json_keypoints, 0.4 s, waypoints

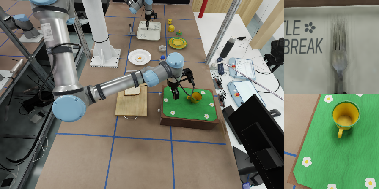R 572 -584 259, 16 12 -98, 24 -97 -8, 87. L 393 525 23, 0 1 -100, -8 -100 -1, 12. Camera 400 -1124 1003, -2 57 -82, 100 5 0
{"right": {"points": [552.6, -598.4, 376.4, 559.4, -532.0, 263.1, 584.9, -635.9, 254.6]}, "left": {"points": [393.3, 524.6, 143.3, 391.6, 509.7, 23.2, 394.0, 541.1, 23.4]}}

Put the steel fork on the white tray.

{"left": {"points": [393.9, 524.4, 143.7, 391.8, 502.4, 23.5, 395.3, 547.8, 23.8]}}
